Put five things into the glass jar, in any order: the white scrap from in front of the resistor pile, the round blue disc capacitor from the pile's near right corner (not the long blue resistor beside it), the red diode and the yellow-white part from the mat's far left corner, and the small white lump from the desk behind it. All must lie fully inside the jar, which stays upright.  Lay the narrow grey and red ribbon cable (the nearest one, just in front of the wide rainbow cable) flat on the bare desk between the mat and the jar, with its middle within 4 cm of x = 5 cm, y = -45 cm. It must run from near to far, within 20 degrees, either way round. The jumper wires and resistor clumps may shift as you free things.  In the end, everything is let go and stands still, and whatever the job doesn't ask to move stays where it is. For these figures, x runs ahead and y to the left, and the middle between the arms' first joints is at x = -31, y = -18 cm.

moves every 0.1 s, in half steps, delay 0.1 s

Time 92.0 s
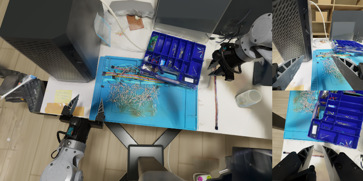C575 R568662316469595495504506600023e627592252 L462654287515528595599499484083e448615150

R335500554503486506500e395478595
R351496548506488501500e397472579
R370492540508490499500e402470560
R395492531508492499500e417474544
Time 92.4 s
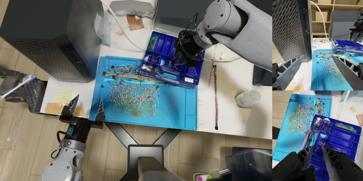C575 R537662326465593495496504600023e608588269 L462654287515528595599499484083e448615150

R422492521508494499500e437478530
R455496513506496497500e460486517
R481498506e481494506
R495500505
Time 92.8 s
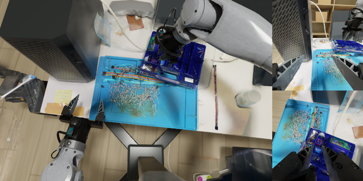C575 R524661330466594497493500600023e597585275 L462654287515528595599499484083e448615150

hold
hold
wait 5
R477508493502486496495
R454516485501472492495
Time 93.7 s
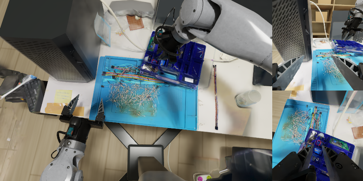C575 R523662330466594497491500600023e594585276 L462654287515528595599499484083e448615150

R443520481501468490493
R448522484501470490500
R465528490501484494500
R479534492
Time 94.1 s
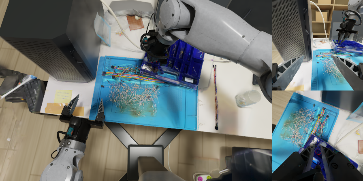C575 R513665328473596492472500596016e584585279 L462654287515528595599499484083e448615150

R495528495
R500518496
R500508498498500500495
R502506498498500500495
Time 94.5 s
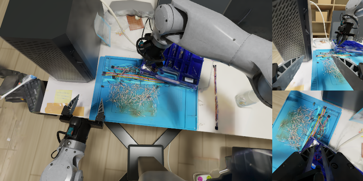C575 R512669327474596492471500596014e581587279 L462654287515528595599499484083e448615150

R502504498500500500494
R500504498500500500495
R502504498500500500495
R502502498
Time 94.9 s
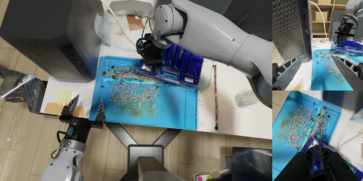C575 R512670327473596492471500596003e581587279 L462654287515528595599499484083e448615150

hold
hold
hold
R500492500
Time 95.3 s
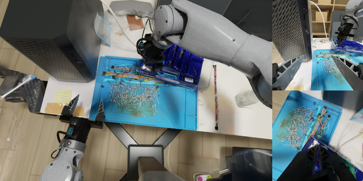C575 R512670327474596492471500596001e581587279 L462654287515528595599499484083e448615150

R500482500
R494464501
R488452501
R488468501
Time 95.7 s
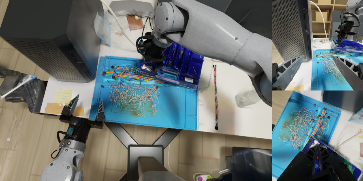C575 R512666327474596492471500596001e582586279 L462654287515528595599499484083e448615150

R492488501
R498498498
hold
hold
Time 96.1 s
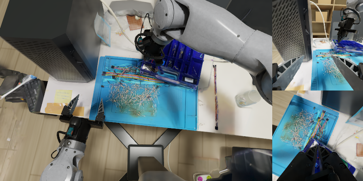C575 R511663327474596493471499596001e581584279 L462654287515528595599499484083e448615150

hold
R467496496497502508500
R439494493494506519500
R453498496495504513500
R457500495495506513500
R437496493496508519500
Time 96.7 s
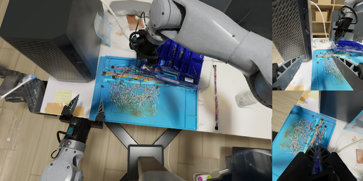C575 R502662326465593491474500597001e579586279 L462654287515528595599499484083e448615150

R455500493497504512500
R455502491496504515500
R437500495494508521500
R436518489495508523500
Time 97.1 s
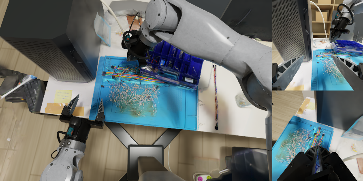C575 R491661325453588490479499598001e577591279 L462654287515528595599499484083e448615150

R446536488495510523500
R462552486494510521500
R472558487494508521500
R485552492496506515500
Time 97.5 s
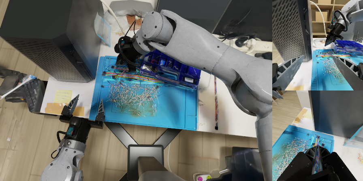C575 R481668324439579492485499599001e575599278 L462654287515528595599499484083e448615150

R493544495497506506500
R496532498
R496528498
R498518500500500500524
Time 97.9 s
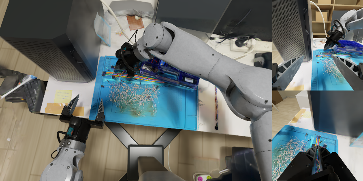C575 R479676323435576492488500599001e575605277 L462654287515528595599499484083e448615150

R500510498500500500524
R500504500500500500514
hold
hold
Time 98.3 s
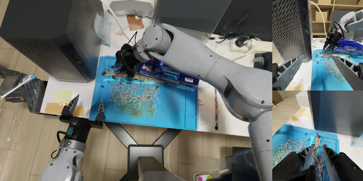C575 R479677323435576492488500599023e574606276 L462654287515528595599499484083e448615150

hold
hold
hold
hold
